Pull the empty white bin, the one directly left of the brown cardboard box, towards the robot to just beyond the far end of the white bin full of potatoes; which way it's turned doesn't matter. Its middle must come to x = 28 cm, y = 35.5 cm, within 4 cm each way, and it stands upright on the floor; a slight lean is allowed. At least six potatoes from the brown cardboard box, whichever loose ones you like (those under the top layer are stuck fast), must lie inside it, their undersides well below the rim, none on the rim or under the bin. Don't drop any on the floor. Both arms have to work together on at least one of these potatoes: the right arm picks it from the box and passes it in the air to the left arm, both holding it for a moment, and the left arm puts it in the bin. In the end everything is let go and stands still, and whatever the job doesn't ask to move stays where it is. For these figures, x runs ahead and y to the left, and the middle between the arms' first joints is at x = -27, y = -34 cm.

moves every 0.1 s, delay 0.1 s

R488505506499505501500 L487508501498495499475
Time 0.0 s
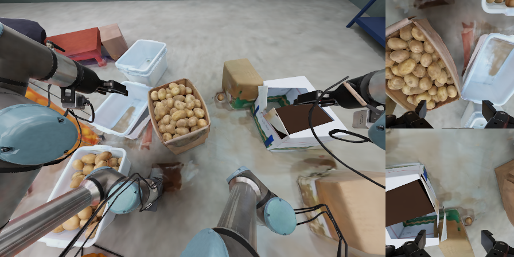C563 R600589318504588547400499509088 L419588336504589546401500510088

R475509512498510503500 L474517502497490498475
R454518523496519505500 L451531504494482496475
R437525532494526507500 L433543505492476495490
R423530539492532509500 L419552506490471494483
R414533543492536509500 L411558506489467493500
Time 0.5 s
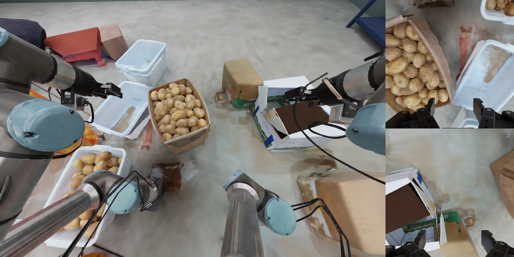C563 R591592322506590543402496522088 L410594337501590543400502498063

R409535546492538510500 L406561506488465492500
R406535547492539509500 L404563506488464492500
R404536548492539509500 L402563506488464492500
R403536547492539509500 L402564506488464492500
R403536547491539509500 L403565506488464492500
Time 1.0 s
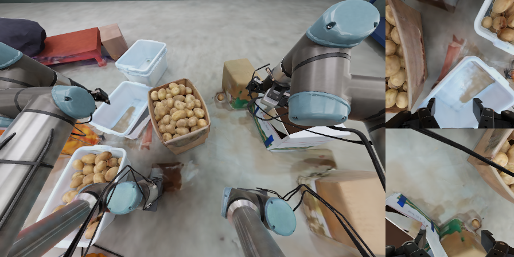C563 R564602336511594531419490558088 L382612339495595530408507462063

R403536547491539510500 L404566506488464492500
R403537546491539510500 L407570505488464492500
R403537546491539510500 L410574505488464492500
R403538546491539510500 L415579505488464492500
R403538546491539510500 L420584505488464492500
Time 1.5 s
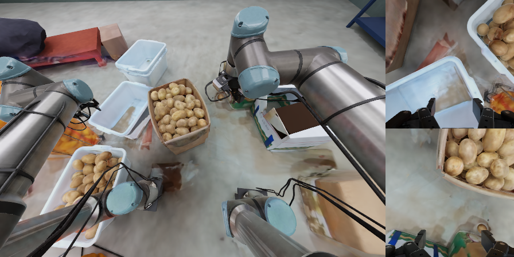C563 R536612350511598518450490586088 L354632341494599516429507430063

R403540546491539510500 L428589504488464492500
R404542546491539510500 L435593503488465493500
R408548544491538510500 L446590503491473494500
R412554542491537510500 L456586502494481496500
R426559535493528507500 L467572501496489498500
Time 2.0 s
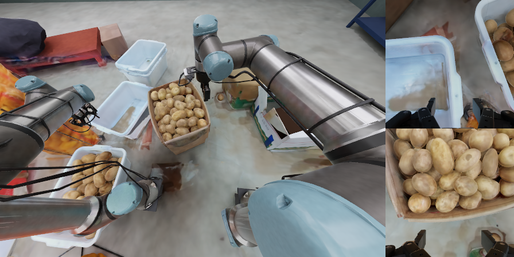C563 R508624364505600506489495599088 L333658343499600502457502410063

R439562529495519505500 L476560501498494499500
R457557520497511503500 L485541500499497500500
R471551514498506501500 L491526500
R483537508 L495515499
R490524504 L497508499
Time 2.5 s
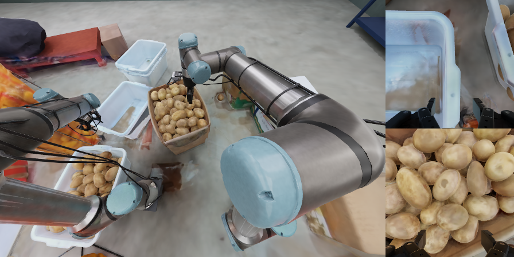C563 R491640372500600501509499600088 L326674343500600500464500407063

R495515502 L499504499
R497509500 L499502499
R499506500
R499504500
R499503500
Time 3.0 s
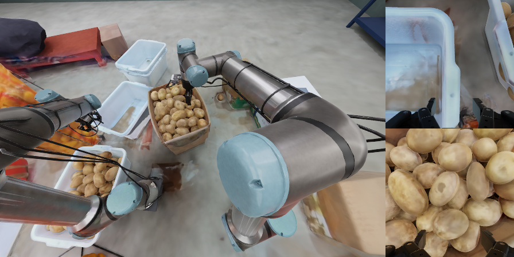C563 R489644373500600500510500600088 L326675343500600500464500407063

R499502500
hold
hold
hold
hold
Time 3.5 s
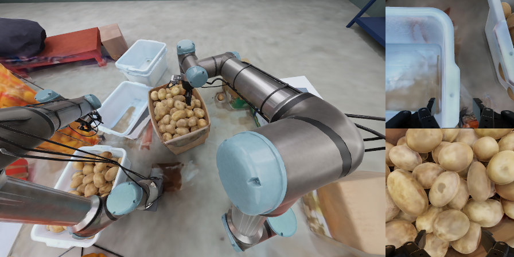C563 R489645373500600500510500600088 L326676343500600500464500407063

hold
R500496499500487500500 L500508500
R499494499500475500500 L500516501
R499501499500468500500 L500523501
R499509499500465500500 L500527501
R499514499500473500500 L500527501
R500519499500482500500 L501525501
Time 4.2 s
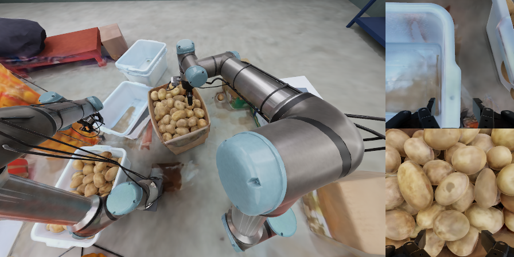C563 R489645373500600500487500599088 L326680343500600500464500407063

R500522499500490500500 L501523501
R500522499500495500500 L501521500
R500522499 L501519500
R500522499 L501517500
R501520499 L500514501
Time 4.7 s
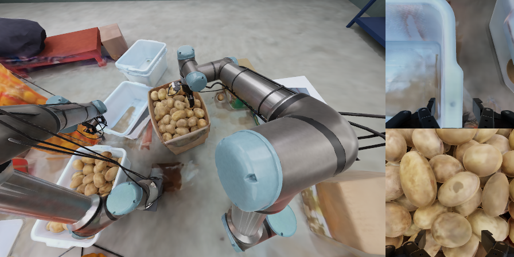C563 R489651373500600500475500597088 L326686343500600500465500406063

R501519499 L500511501
R501515499 L500508501500500500460
R501513500 L500506501500500500460
R501509500500500500460 L501503500500500500460
R501507500500500500460 L501501500
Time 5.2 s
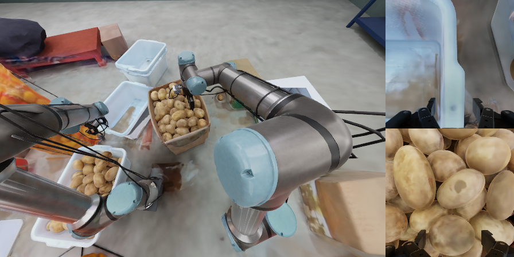C563 R489656373500600500475500597088 L326689343500600500465500406058

R501504500500500500460 L501500500500500500460
R501502499 L500500500500500500462
R501501499500500500460 L500500499500500500465
R501500499500500500460 L500500499500500500465
R501500499500500500460 L500500499500500500465
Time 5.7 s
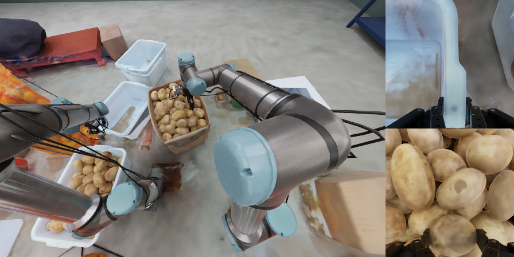C563 R489657373500600500475500597074 L326690344500600500465500406035

L500500499
R500491499 L500499499
R500483499 L500498498
R500468499 L496498492
R500454500 L492498485
R500443501 L488498477
R500438500 L484498472
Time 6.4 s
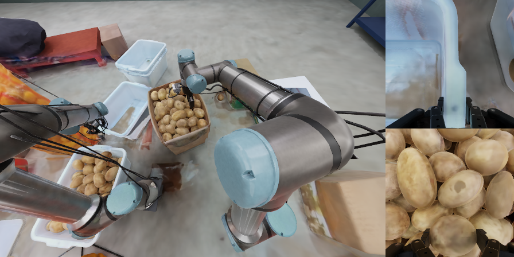C563 R489652372500600500475501597074 L325689342500600500465500406035

R500441500 L482499468
R500446500 L481499466
R500459500 L483499469
R500471500 L484499472
R500481500 L489499480
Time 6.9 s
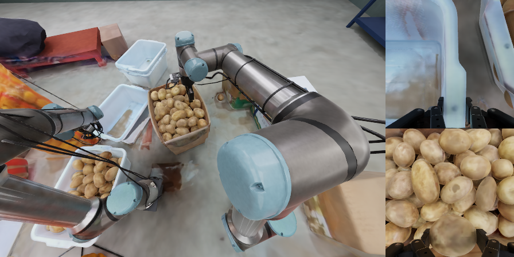C563 R489638373500600500475501597074 L320689333500600500465500406035

R500488500 L492499487
R500491500 L496499493
R500494500 L497499496
R500496500 L498499498
hold
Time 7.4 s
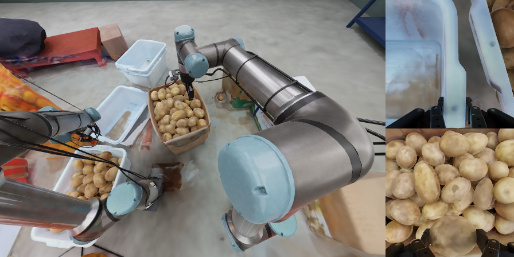C563 R489634373500600500475500597074 L318689329500600500465500406035

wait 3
R500502500
R500502500
R500502499
R501502499
hold
hold
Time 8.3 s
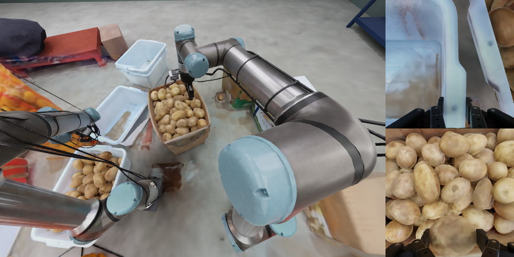C563 R489634373500600500475500597074 L318689329500600500465500406035

hold
hold
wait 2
R493498499499501503490 L501500500500500500514
R487497498499502506490 L501500500500500500510
R477495496499504510490 L501484500500500500510
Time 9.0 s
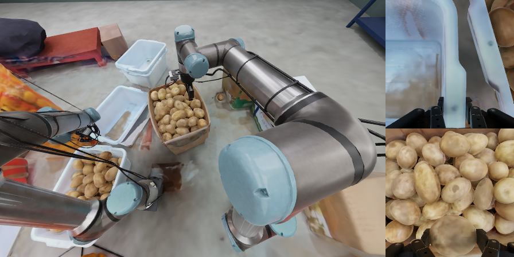C563 R488634372499600500475500597074 L318689329500600500465500406035

R469494495499506514490 L501468500500500500510
R463492495499507517490 L503441501500500499510
R460492493499508518490 L504420502
R458492493498508519490 L513405505500513500534
R457491493498509520490 L522397508500525500534
